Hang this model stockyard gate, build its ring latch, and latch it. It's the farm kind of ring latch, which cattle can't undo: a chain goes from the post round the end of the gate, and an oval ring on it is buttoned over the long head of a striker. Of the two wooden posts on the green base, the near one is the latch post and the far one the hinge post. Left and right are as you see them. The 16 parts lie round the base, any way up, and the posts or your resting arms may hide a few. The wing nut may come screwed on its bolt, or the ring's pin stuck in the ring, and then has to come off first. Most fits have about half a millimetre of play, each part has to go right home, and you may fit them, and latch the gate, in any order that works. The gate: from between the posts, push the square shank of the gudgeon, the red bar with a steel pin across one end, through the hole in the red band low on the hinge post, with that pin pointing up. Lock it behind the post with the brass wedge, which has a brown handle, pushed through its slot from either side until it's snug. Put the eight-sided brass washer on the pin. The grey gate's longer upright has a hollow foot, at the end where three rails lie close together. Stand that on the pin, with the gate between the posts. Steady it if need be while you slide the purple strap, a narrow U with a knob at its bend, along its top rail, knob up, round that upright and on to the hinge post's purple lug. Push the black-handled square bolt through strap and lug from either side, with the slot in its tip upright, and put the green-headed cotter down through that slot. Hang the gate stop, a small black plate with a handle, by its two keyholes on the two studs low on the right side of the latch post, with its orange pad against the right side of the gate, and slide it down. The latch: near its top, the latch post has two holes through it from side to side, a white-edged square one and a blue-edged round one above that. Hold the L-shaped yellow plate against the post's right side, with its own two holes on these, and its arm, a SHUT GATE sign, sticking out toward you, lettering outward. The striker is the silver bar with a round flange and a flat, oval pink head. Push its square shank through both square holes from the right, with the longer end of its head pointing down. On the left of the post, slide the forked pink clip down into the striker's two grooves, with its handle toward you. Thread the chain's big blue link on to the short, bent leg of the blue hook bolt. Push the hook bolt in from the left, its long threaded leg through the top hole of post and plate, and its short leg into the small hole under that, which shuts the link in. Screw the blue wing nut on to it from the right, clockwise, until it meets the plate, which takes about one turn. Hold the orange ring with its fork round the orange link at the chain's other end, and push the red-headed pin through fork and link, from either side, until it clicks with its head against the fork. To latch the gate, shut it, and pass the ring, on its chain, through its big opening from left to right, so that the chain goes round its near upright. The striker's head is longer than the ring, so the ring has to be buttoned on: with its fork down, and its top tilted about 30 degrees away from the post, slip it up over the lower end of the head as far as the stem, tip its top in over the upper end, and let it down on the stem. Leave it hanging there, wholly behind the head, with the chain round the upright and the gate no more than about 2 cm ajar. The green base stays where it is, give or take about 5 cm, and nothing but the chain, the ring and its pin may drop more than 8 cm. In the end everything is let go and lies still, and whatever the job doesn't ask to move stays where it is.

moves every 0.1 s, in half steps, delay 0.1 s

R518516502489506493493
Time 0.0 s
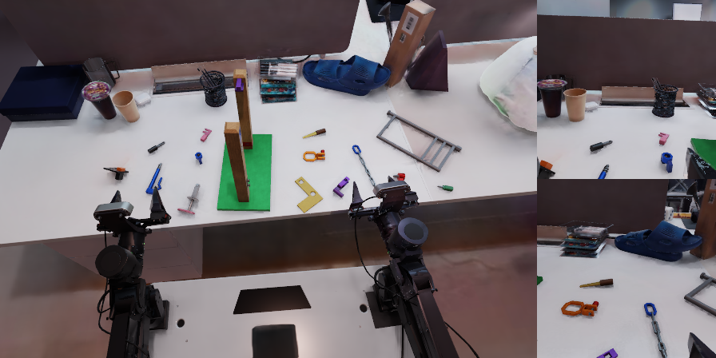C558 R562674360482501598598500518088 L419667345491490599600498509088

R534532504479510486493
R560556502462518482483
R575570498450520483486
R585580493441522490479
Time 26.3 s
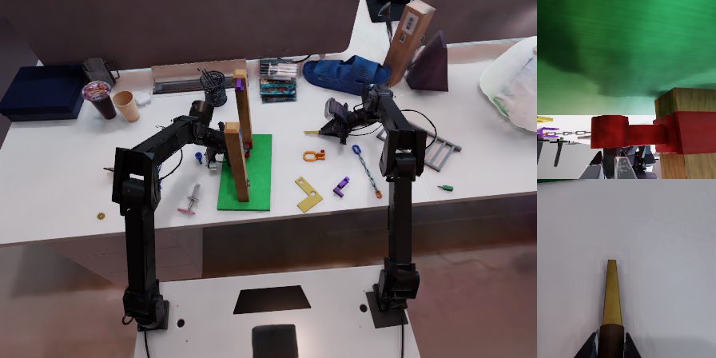C558 R538711426420559513517502598014 L483698403572567518480495598008

R498480502
R498488502
R498492500
R498494500
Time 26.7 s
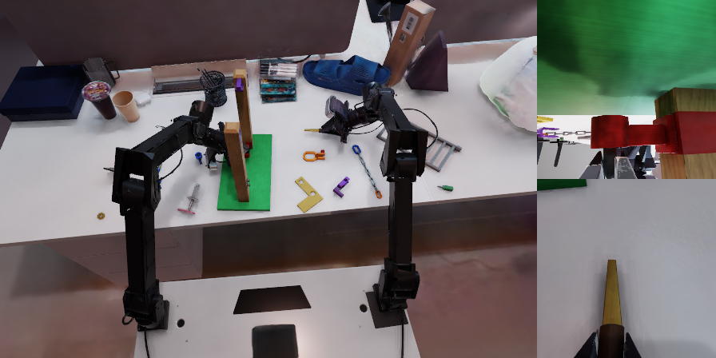C558 R538709426420558514517501598014 L483698403572567518480495598008

hold
hold
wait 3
R474498495500498502490 L500498502500500502514
R451496491500496502490 L500498500500500502512
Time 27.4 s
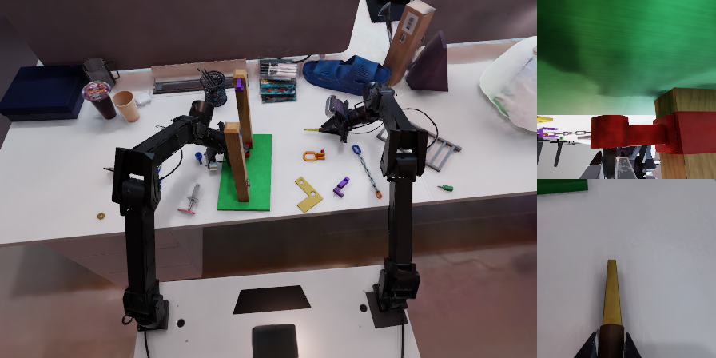C558 R538709426419558514517501599014 L483698403572567518480495598009

R411494484501492506490 L500500500500500500508
R385492482503488508490 L505504492
R375490481503488510490 L495492489
R377490481503488510490 L483482486
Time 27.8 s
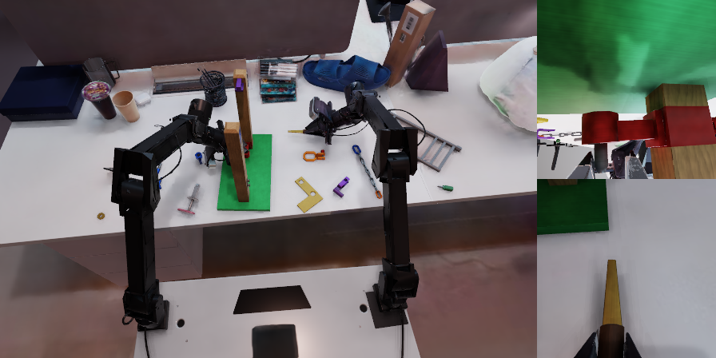C558 R521707423417555509511500599014 L482697404571567520479493598019

R391492484503490508490 L470472483
R405494486501492508490 L466468480
R429498490499494506490 L476476475500516498500
R444500494499496506490 L482482480510526499500
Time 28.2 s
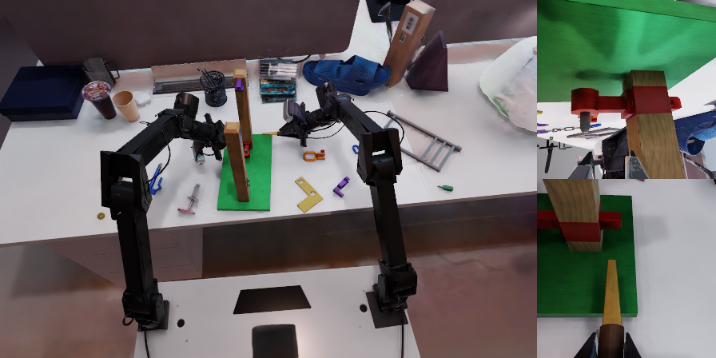C558 R500704419413550503503498600014 L473690405570567525477488597019

R462508498 L489488491530542499500
R472512499 L494496499546552501500
R484514500 L506506503556558502500
R494516501 L512514503558560504500
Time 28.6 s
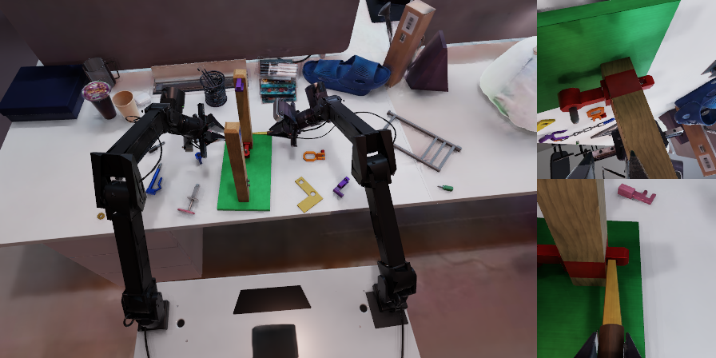C558 R493702418412547502501498600014 L467686407573563527499462592019

R498516502 L516514504562558505500
R500516502 L518514504564556505500
R500518504 L518516504564554507500
R500514502 L518522504563554509500
